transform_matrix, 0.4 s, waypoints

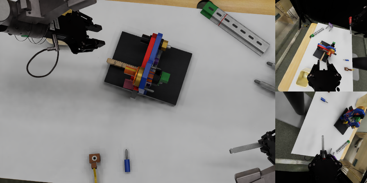R 251 -271 161, 23 26 -94, 86 40 32, 10. L 436 108 234, 15 -66 -74, -95 -30 7, 28. Camera 149 -7 1087, 20 2 -98, 10 -99 0
right matrix: -0.454 0.861 0.229 0.251 0.882 0.396 0.256 -0.271 0.130 0.319 -0.939 0.161; gripper: 0.010
left matrix: 0.270 -0.951 0.151 0.436 -0.689 -0.300 -0.660 0.108 0.673 0.074 -0.736 0.234; gripper: 0.028

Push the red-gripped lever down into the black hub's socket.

right matrix: -0.638 0.594 0.490 0.355 0.750 0.623 0.222 -0.164 -0.173 0.510 -0.843 0.216; gripper: 0.000
left matrix: -0.047 -0.999 0.020 0.448 -0.774 0.024 -0.633 0.037 0.631 -0.045 -0.774 0.223; gripper: 0.029
